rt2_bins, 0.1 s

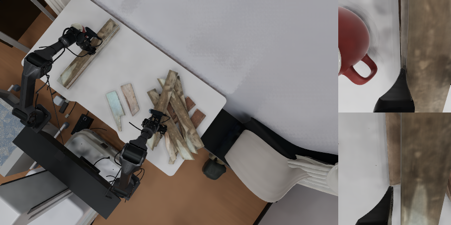R 332 -242 63, 2 -1 -100, 30 -95 2, 88. L 470 365 71, -1 2 -100, -5 -100 -2, 61. Camera 356 -325 1443, 7 5 -100, 59 -81 0

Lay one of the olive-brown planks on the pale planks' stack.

0 128 128 128 128 128 128 30 128 128 128 128 128 128 203
